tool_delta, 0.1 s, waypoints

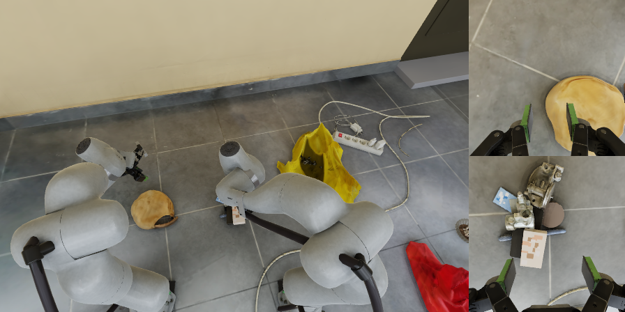R 52 1033 534, 14 99 7, 95 -15 26, 87. L -397 1050 612, 32 92 21, 65 -5 -76, 47. Camera 1224, 2 82 57, 100 -3 0

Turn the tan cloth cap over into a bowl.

R528441545497496499500 L492503519493524515501
